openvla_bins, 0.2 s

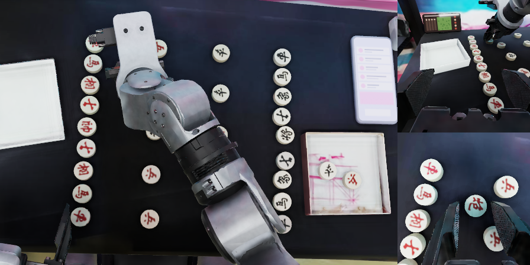R -94 -98 708, -20 -37 91, 97 -17 15, 35. L -204 89 584, 12 -87 48, 98 18 8, 82. Camera 701, 11 -20 -97

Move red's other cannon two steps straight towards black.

127 129 131 128 128 128 111 128 128 128 128 128 128 255
